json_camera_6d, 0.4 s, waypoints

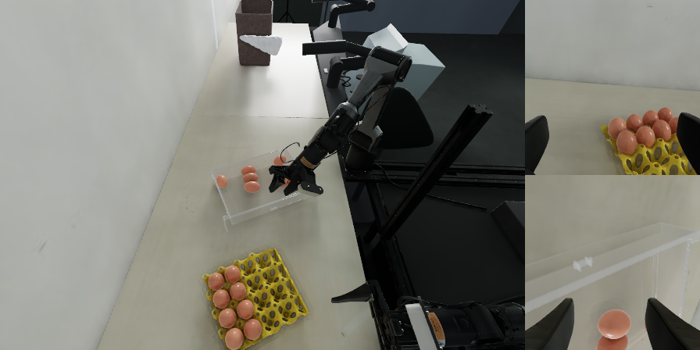R 55 47 782, -53 63 56, -82 -22 -53, 52. L 148 279 437, -99 11 7, -4 -78 62, 98. Camera 736, 0 -67 -75
{"right": {"position": [0.055, 0.047, 0.782], "rotation": [0.210, 0.742, -0.636, -0.822, -0.218, -0.526], "gripper": 0.052}, "left": {"position": [0.148, 0.279, 0.437], "rotation": [-0.120, -0.617, -0.778, -0.041, -0.780, 0.625], "gripper": 0.098}}

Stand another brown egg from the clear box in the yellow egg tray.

{"right": {"position": [0.090, 0.017, 0.826], "rotation": [0.492, 0.802, -0.339, -0.824, 0.304, -0.478], "gripper": 0.052}, "left": {"position": [0.148, 0.279, 0.437], "rotation": [-0.120, -0.615, -0.779, -0.040, -0.781, 0.623], "gripper": 0.098}}
